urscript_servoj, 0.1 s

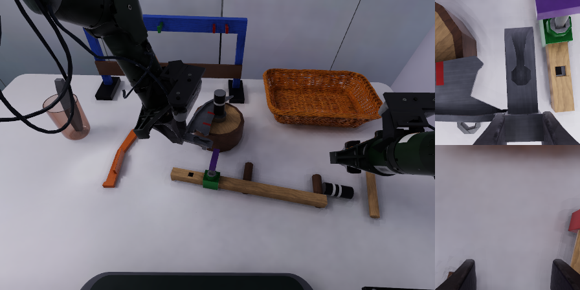R joints 3 80 -14 15 -9 -16, 265 -300 85, 59 -1 -81, 3 -100 4, 49. L joints -27 113 -77 -22 54 88, 308 49 99, -10 -33 -94, -97 25 1, 24. Camera -19 -18 439, 65 -3 -76, 0 -100 3
servoj([0.0520, 1.4011, -0.2458, 0.2627, -0.1584, -0.2781]) # right
rq_move(130) # right
servoj([-0.4734, 1.9793, -1.3441, -0.3837, 0.9505, 1.5323]) # left
rq_move(194) # left

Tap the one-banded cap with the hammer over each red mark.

servoj([-0.0538, 1.4043, -0.1732, 0.1984, -0.2600, -0.1701]) # right
rq_move(127) # right
servoj([-0.4630, 2.0304, -1.4340, -0.3671, 0.9857, 1.5237]) # left
rq_move(255) # left
